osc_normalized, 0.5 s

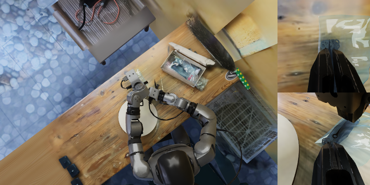R 349 23 15, 54 74 -39, 81 -59 0, 2. L 411 50 19, 44 11 -89, 23 -97 -1, 5. Camera 291 63 1175, 5 -2 -100, -30 -95 0

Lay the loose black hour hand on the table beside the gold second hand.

[0.000, 0.000, 0.000, 0.000, 0.000, 0.000, 0.95, -0.008, 0.003, 0.186, 0.005, 0.011, -0.004, 0.94]
